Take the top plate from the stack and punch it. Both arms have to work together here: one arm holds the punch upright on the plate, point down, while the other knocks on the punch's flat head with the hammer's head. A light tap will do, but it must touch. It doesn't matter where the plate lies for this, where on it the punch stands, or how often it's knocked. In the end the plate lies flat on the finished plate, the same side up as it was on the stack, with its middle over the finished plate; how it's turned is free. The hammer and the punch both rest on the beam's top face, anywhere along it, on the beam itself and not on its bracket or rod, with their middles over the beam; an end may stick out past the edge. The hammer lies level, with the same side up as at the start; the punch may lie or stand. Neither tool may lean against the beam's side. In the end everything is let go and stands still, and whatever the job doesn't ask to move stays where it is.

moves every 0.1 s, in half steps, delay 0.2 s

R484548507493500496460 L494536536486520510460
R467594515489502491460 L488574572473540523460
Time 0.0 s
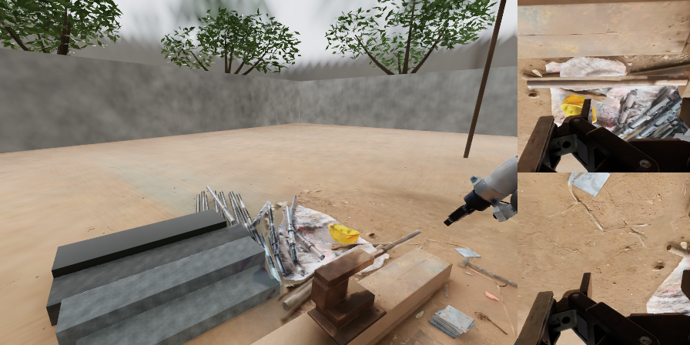C516 R851625579474588539417500445088e920579447 L701621482474587541415499447088e792580364

R449642520480504483460 L492612606455568538460
R437672524473506479473 L500638628441588545475
R435684521467506474488 L517640627432602547491
R433686520463504472500 L528632617431608546500
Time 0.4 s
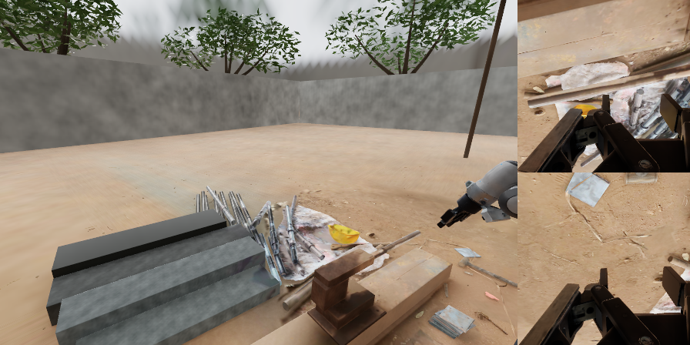C516 R846640579480592532417501445048e916572455 L700633492469589534406479472047e786573371

R438686513460504470500 L536616601432614545500
R439682507460504470500 L541600589433616543500
R440680498457504471500 L546588576435618539500
R442680492456502472500 L551582570436618538500
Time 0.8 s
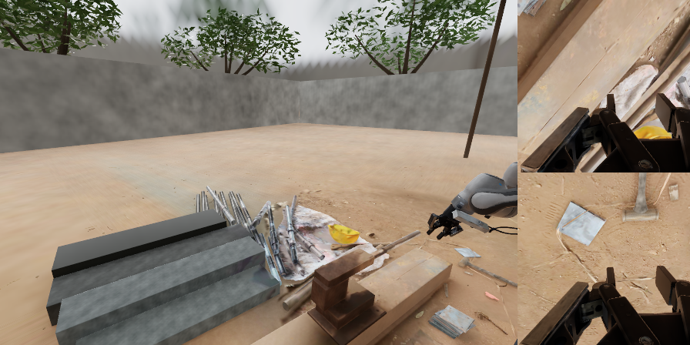C516 R839669579495599514417503445046e901559477 L706654507464591521416458535046e773559389

R445680482457502475500 L555582558438620534500
R448682474457502478500 L560582552439622533500
R456684468461504480500 L563584542440622528500
R464684463463504484500 L566584534439624526500
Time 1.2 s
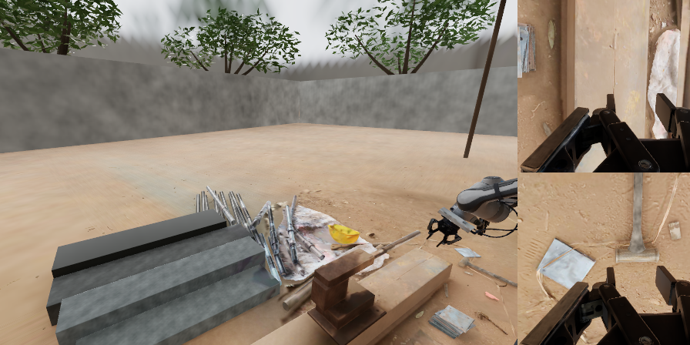C516 R834695575510599492418504443046e881555505 L715668515458590515462467587046e766555403

R478670463471506486500 L568582526440624524500
R489654465476506490500 L570580520441624522500
R491602478484506495500 L575580512442626520500
R489552488493506500500 L579582505443626519500
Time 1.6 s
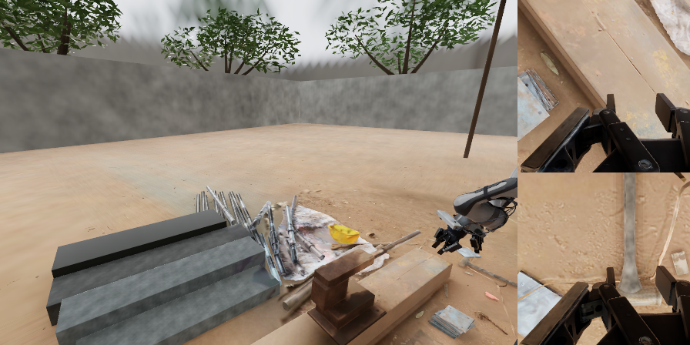C516 R832721568519595475418501442046e865563528 L726681518457589514524496597046e762554414

R484514499498506503500 L584586498445626515500
R485490502501506503500 L585590492445626513500
R486484500502504504500 L588598487444628510500
R490486496 L590604485445630508500
